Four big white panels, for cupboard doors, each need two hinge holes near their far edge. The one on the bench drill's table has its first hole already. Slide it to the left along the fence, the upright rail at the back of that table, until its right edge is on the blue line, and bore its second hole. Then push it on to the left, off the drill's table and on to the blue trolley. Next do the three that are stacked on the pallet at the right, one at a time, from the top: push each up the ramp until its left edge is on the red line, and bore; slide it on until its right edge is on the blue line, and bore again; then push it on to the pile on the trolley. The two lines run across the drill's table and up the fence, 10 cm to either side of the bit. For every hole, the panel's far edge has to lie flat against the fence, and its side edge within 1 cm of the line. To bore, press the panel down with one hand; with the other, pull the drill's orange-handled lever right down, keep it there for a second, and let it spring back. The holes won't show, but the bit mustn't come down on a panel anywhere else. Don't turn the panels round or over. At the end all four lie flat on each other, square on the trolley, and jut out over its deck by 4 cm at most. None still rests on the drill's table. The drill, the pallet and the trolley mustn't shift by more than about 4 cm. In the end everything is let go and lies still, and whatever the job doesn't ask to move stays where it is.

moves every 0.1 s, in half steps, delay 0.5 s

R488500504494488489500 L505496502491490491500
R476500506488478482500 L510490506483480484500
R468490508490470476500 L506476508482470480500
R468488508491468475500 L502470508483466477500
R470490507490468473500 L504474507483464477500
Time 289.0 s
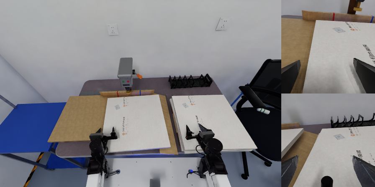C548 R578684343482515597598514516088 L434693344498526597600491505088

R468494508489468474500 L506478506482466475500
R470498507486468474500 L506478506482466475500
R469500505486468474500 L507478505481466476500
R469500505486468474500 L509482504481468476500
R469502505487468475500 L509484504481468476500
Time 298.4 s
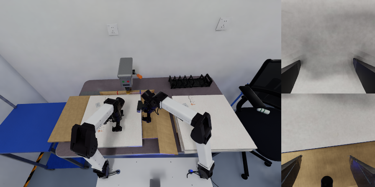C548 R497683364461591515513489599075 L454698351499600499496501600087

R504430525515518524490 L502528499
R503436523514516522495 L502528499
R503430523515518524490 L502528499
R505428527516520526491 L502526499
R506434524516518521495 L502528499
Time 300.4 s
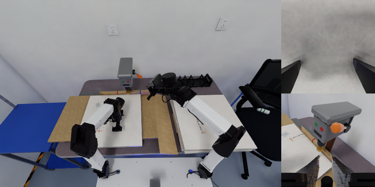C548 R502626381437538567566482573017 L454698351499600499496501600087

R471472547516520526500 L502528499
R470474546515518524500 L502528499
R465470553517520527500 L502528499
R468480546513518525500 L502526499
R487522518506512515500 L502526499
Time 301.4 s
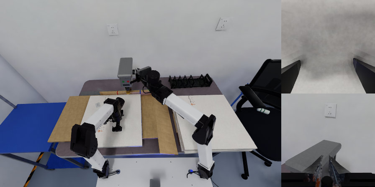C548 R487614403452498588588497548010 L454698351499600499496501600087

R504574500494506497500 L502528499
R504592498494506497500 L502528499
R504594500493506495500 L502528499
R506598503493506495500 L502528499
R503600501494504497500 L502526499
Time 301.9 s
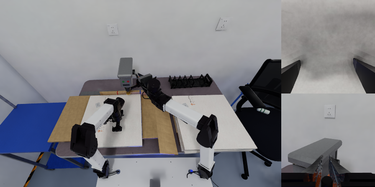C548 R487621399453491588588500548010 L454698351499600499496501600087

R502602499495504496500 L502528499
R500574500495504496500 L502528499
R500572500495502496500 L502528499
R499582498 L502528499
R499598498495500496500 L502528499
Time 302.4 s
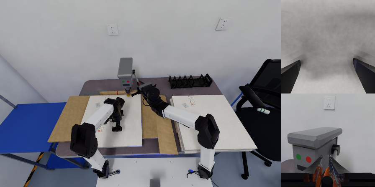C548 R488634397454492588588500547010 L454698351499600499496501600087

R497584499493500495500 L502526499
R498590501489502492500 L502526499
R499594503488504490500 L502528499
R499600503487502489500 L502528499
R499594503484502486500 L502526499
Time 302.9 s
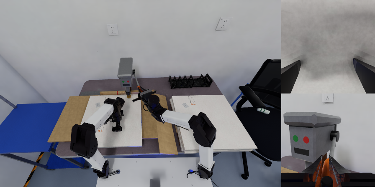C548 R489648397455489589589500546010 L454698351499600499496501600087

R498592501484502486500 L502526499
R498592501484502486500 L502528499
R499594503483502484500 L502528499
R498594501482502483500 L502528499
R499594503480502484500 L502528499
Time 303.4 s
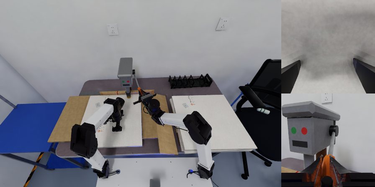C548 R490654397455484588589502546011 L454698351499600499496501600087

R497598504480502484500 L502528499
R497604504479502482500 L502528499
R496604502478502480500 L502526499
R495604503475502479500 L502528499
R495604503474502477500 L502528499
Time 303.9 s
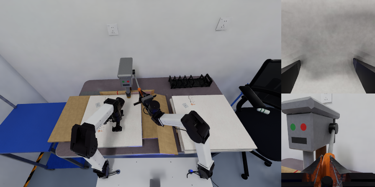C548 R490657398455482588589502546011 L454698351499600499496501600087

R495606503474502477500 L502528499
R495606503474502477500 L502526499
R495606503474502477500 L502528499
R495606503474502477500 L502528499
R495606503474502477500 L502526499
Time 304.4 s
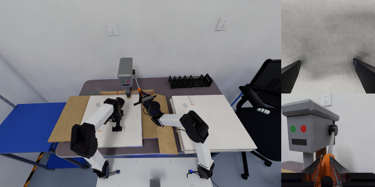C548 R490657397456479587589503546011 L454698351499600499496501600087

R495606503474502477500 L502526499
R495606503474502477500 L502528499
R496604505474502477500 L502528499
R495606503474502477500 L502526499
R495576503474502477500 L502528499
R495544503474502477500 L502528499
R495520503474502477500 L502528499
R496516502483502484500 L502528499
R499494489487498489517 L502526499
R504476482491498491517 L502526499
R510462476492502493509 L502528499
R522482461488498486520 L502528499
R533494444485494481519 L502528499
R552500452487492480521 L509504504
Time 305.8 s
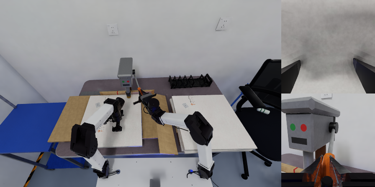C548 R490655397456489589590501545011 L454698351499600499496501600087

R565510470489490479512 L517480507
R575522483488492477506 L522462504
R546512489492494486500 L517466498
R544508490493494488509 L531486504498500496500
R558514490492492486509 L552500513
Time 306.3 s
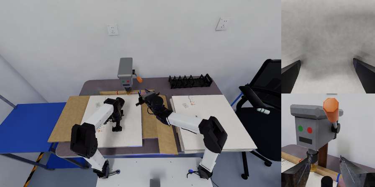C548 R495648388450502587587495550048 L454698351499600499496501600087

R576514489491492482505 L566500522
R552508491495494487500 L549498515500498496500
R552512491494494485510 L548500513499498494500
R562514489492492484510 L557500517497498495500
R576514489490490481505 L568500521
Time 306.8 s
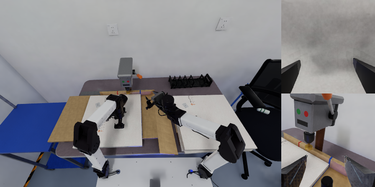C548 R508652384445518582581488557062 L459693354498600497497503600087

R552510491494492485500 L549500510
R551512489494492485510 L546500510498498496500
R561510488493492483510 L554500516
R575510487492490481505 L567502519499498494500
R551506489495492487500 L549502510497500495500
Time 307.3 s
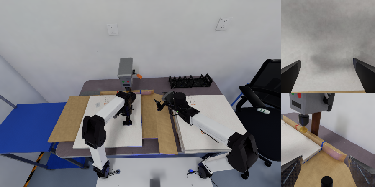C548 R524655382443531576576483563074 L472693359500600498497502600087

R550510487494492485500 L547500511
R559510487495490482500 L556500516496498497500
R574512486493490479500 L566504517497498495500
R551510489494490485500 L547504507
R550512487494490485500 L529524503
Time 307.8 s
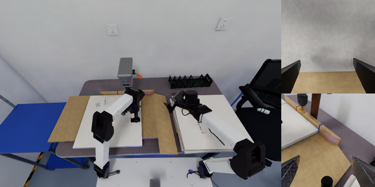C548 R539659379443545569568480570084 L484693364502600499496501600087

R559514487492488481500 L523544501
R573518484491488480500 L528560506
R549514485494490485500 L522546504
R548516484493490483500 L497522499
R560514484492488481500 L477506494
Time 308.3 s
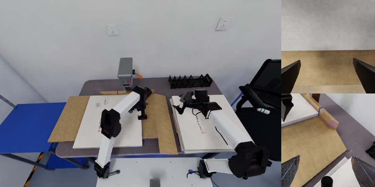C548 R553662376444556561561477576084 L495693369504600499495501600087

R575520483491488480500 L464500496
R549516485492490486500 L477498499
R548514484492488484500 L467500497
R559514482492488481500 L450502495
R573522479489488479500 L434502495497500506500
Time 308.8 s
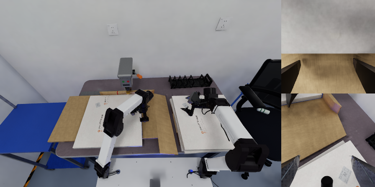C548 R567666373448568552552476582084 L497702370504600498494502600087

R552518483492490484500 L433506497496496514500
R552518483492490484500 L408510497496496522500
R561518483491488480500 L388512494498496526500
R576524480488488477500 L368514495497496529500
R554518482491490482500 L381516498497496533500
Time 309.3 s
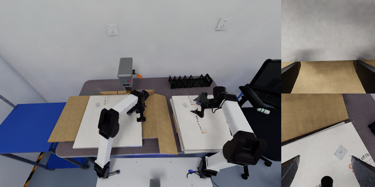C548 R582669370454577543542477588084 L494700369512599499497502600087

R554518482491490482500 L383518497497496533500
R562518480490488481500 L382516491496496531500
R576524477486488478500 L371514492498496530500
R553518481489490483500 L385514493496496531500
R551516482489490483500 L385514493497496533500
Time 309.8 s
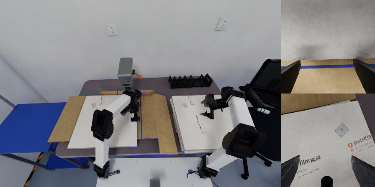C548 R596674367461586534533478592084 L484699369515599498498502600087

R562516480490488481500 L382514491496498531500
R576522477486488478500 L371512492496498531500
R554518482489492483500 L385512493496496531500
R553518481490490485500 L384512491497498533500
R562518480488488482500 L383510490496498531500
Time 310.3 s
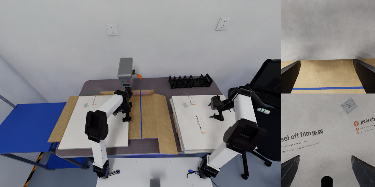C548 R610677364471592525523481596084 L469699369511599498497502600087

R576522477484488479500 L373510491496498531500
R553516481487492484500 L389510491496498531500
R553516481487492484500 L386508490497498533500
R564518480488488482500 L383508490496498531500
R576524477484488479500 L372506489496498531500
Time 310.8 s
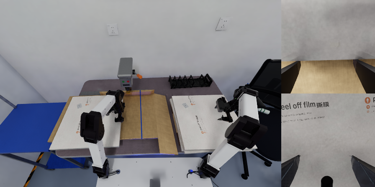C548 R624681361482597517514486598084 L455700368507600498496502600087

R557516483489490483500 L388506490496498531500
R556516486491492487500 L388506490496498531500
R565518486492492489500 L388504490495498530500
R577526484488492486500 L379504490497498529500
R554520487490492490500 L393504491497498529500
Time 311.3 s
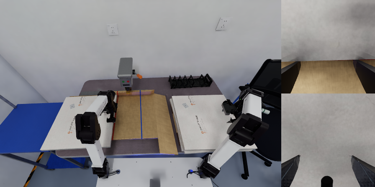C548 R637685357492599508506492600084 L442700368504600498496502600087

R553520492495494496500 L392502492496498531500
R562522497498498501500 L390502493495500530500
R574530494497500504500 L380502492497498529500
R547524495496498505500 L392502492497498529500
R515520494496498505500 L388500494496498531500
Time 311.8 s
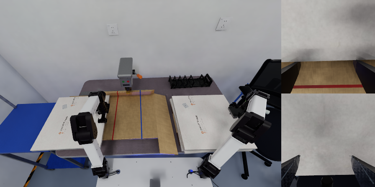C548 R654690354503600501499499600084 L425701367500600498496502600087

R495518496 L386498495497498529500
R496524497 L376498493497498529500
R499518498 L394498493496498527500
R500520500 L394496493497498529500
R500526500 L390496493496500527500
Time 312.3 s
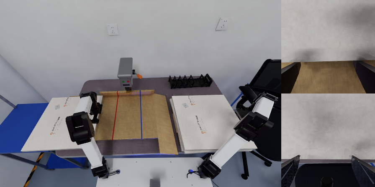C548 R668695354503600500498500600084 L410701366495600497496502600087

R500522500 L404496494497498524500
R499520498 L400494495498498526500
R497520499 L400492495497498524500
R497520499 L392490494497498524500
R497520499 L385490493498498526500
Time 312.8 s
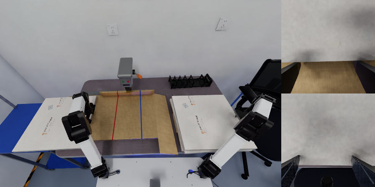C548 R667698353502600500498500600084 L396702366491600497496503600087

R497520499 L384492491498498526500
R497520499 L388494490497498524500
R497520499 L394498488495498521500
R497520499 L402494495496500518500
R497520499 L403492497499500519500
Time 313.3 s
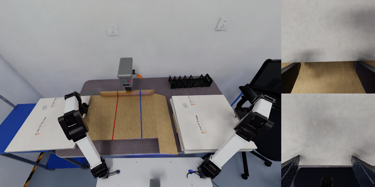C548 R667698354503600500498500600084 L382701366489599497495502600087

R497520499 L400494495498500522500
R497520499 L392492494500498525500
R497520499 L416492495499498523500
R497520499 L411490495500498525500
R497520499 L403490497498498526500
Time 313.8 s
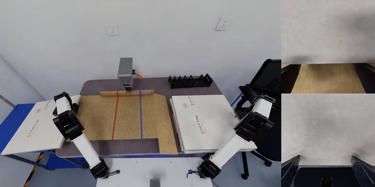C548 R667698354503600500498500600084 L363700364481598496495503600087

R497520499 L395492495499498528500
R497520499 L392492492499498532500
R497520499 L400490492498496535500
R497520499 L411488495498496535500
R499520498 L432490496498496526500
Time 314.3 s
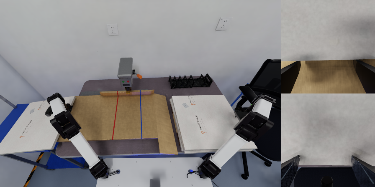C548 R667698354503600500498500600084 L349701364475597496496504600087

R497520499 L438490494499496523500
R497520499 L440492494501496522500
R497520499 L440492494501496522500
R497520499 L438492494499496523500
R497520499 L440492494499496523500
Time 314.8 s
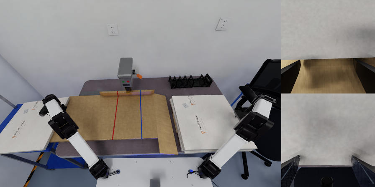C548 R667698354503600500498500600084 L335701364464593495497504600087

R497520499 L452492496500496518500
R497520499 L475500504502500508500
R497520499 L482504509501502506500
R497520499 L486504508501502506500
R497520499 L489502506
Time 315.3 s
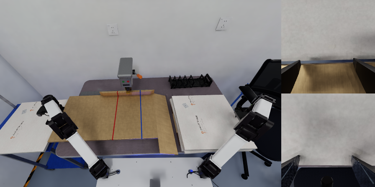C548 R667698354503600500498500600084 L327701363456590494495504600087

R497520499 L494502506
R497520499 L497504504
R499520498 L497504504
R497520499 L497502504
R497520499 L497500504
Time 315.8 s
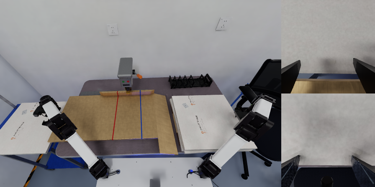C548 R667698354503600500498500600084 L322700362450587494493503600087

R497520499
R497520499
R497520499
R497520499
R497520499
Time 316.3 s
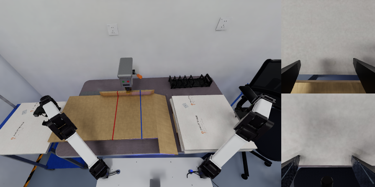C548 R667698354503600500498500600084 L322701362450586494493503600087

R497520499
R497496499 L527480495500500496500
R497474499 L553458490500500491500
R527478495497500495500 L566454492501502488500
R553494490496500488500 L566466496502500487500
R571510485494500485500 L561484495502500487500
R544530488495498498500 L569490493502500487500
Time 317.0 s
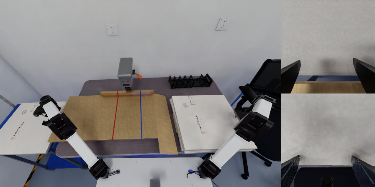C548 R668698354503600500498500600084 L322701362450586494494503600087

R512544493496498514500 L576492494504500486500
R494542497497498515500 L560494498503498489500
R469522494497500515500 L560496498503498489500
R452504496498500513500 L571498494503498489500
R456498498498500510500 L562496497502498492500
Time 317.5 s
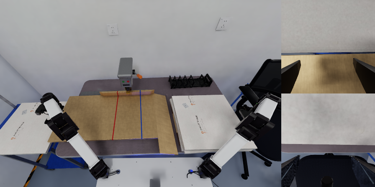C548 R677696353509600501498499600084 L335693360456590494495505600087

R453494500498500510500 L561494499502498492500
R438498499497498515500 L570496495502498487500
R436500495496498518500 L561496495503500489500
R410502496496500527500 L554496496502498490500
R385504498496500536500 L556498495502498490500
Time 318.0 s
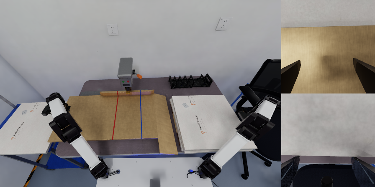C548 R674701353500600500498500600084 L350691358462593494496504600087

R368504500498498542500 L565496495502498490500
R361506506500498543500 L565494495503498489500
R357506508500496543500 L562496494502498490500
R359504512500494538500 L562496494502498490500
R390500511499496532500 L543496495501498493500
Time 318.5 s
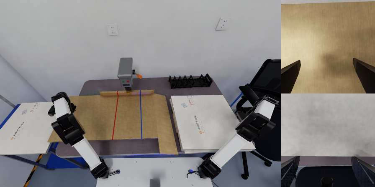C548 R669700351501600500500500600084 L363691357468595495496504600087

R396498510501496527500 L542496494502498492500
R395498506501498520500 L550498492502498490500
R384496508500496518500 L562496494501498488500
R400496508499494519500 L545496494500498491500
R398496509500494521500 L545496492500498491500
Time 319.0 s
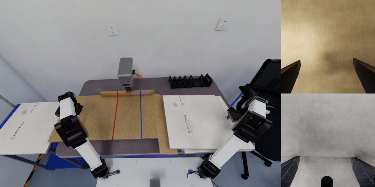C548 R650701352487599499501501600084 L377690357473596496497504600087

R391498504500496521500 L552496491500498491500
R366498504498496526500 L564496493502498490500
R365498502498498535500 L545496494501496493500
R353498501498498542500 L544496493500496491500
R360498502498498535500 L551496489500498491500
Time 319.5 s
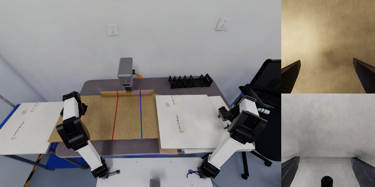C548 R637701354487599499500501600084 L386689356478598496497503600087

R371496505499496523500 L562496489501498488500
R402496503500496521500 L545496492500498491500
R403498504500496521500 L543496491498498492500
R398498504500498518500 L552496491500498491500
R383496506500496518500 L562494489500498491500
